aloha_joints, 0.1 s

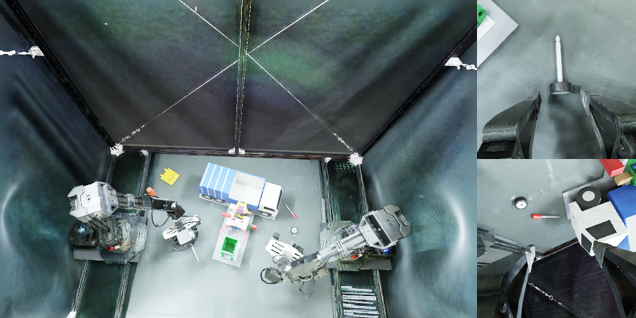R joints 25 -2 27 -32 86 -25, -6 -192 160, 61 -5 -79, 41 87 26, 63. L joints 22 2 53 -55 43 125, -9 183 28, -50 -30 -81, -51 86 0, 45. Camera -218 11 1257, 44 -2 -90, 3 -100 3
[0.387, 0.040, 0.928, -0.964, 0.756, 2.181, 0.71, 0.443, -0.035, 0.479, -0.557, 1.496, -0.435, 0.99]

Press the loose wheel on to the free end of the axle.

[0.363, 0.058, 0.930, -0.987, 0.735, 2.200, 0.70, 0.443, -0.035, 0.479, -0.557, 1.496, -0.435, 1.00]
